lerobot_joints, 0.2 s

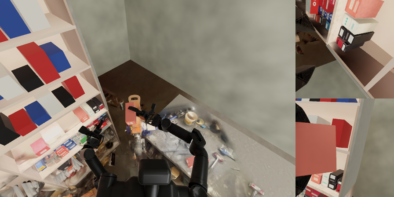R joints 98 -159 -94 -80 -154 8 4, 583 210 294, 37 93 -4, 19 -12 -97, 82. L joints -13 9 46 -118 75 62 39, 525 497 146, 89 21 -41, 44 -63 64, 69. Camera -62 17 1206, 65 4 -76, 7 -100 1
{"right_j1.pos": 98.1, "right_j2.pos": -159.2, "right_j3.pos": -94.3, "right_j4.pos": -79.8, "right_j5.pos": -153.6, "right_j6.pos": 8.2, "right_j7.pos": 4.1, "right_grip.pos": 80, "left_j1.pos": -12.7, "left_j2.pos": 8.9, "left_j3.pos": 45.8, "left_j4.pos": -117.7, "left_j5.pos": 74.9, "left_j6.pos": 62.1, "left_j7.pos": 38.8, "left_grip.pos": 67}

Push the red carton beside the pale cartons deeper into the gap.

{"right_j1.pos": 98.2, "right_j2.pos": -160.7, "right_j3.pos": -94.8, "right_j4.pos": -78.6, "right_j5.pos": -153.0, "right_j6.pos": 8.1, "right_j7.pos": 6.2, "right_grip.pos": 40, "left_j1.pos": -9.6, "left_j2.pos": 7.8, "left_j3.pos": 47.0, "left_j4.pos": -120.1, "left_j5.pos": 82.9, "left_j6.pos": 61.2, "left_j7.pos": 40.6, "left_grip.pos": 70}
